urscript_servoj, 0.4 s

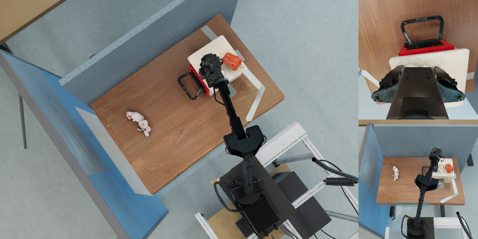R joints -14 25 -16 2 78 -98, 388 -99 125, 1 -1 -100, 100 -9 1, 55. Camera 141 162 1416, 13 -7 -99, -53 -85 -1
servoj([-0.2373, 0.4419, -0.2750, 0.0279, 1.3649, -1.7186])
rq_move(5)

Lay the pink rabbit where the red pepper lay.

servoj([-0.2111, 0.4277, -0.4345, 0.0381, 1.5600, -1.5939])
rq_move(1)
